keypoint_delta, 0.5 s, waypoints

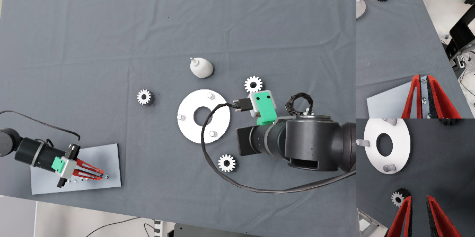R -74 620 11, -43 90 8, 89 42 16, 18. L -467 625 -77, 71 60 -35, -29 -20 -94, 8. Camera 703, -36 93 9, 93 36 0

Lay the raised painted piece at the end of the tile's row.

R567521554592539480607509487 L426469443374593565356587552
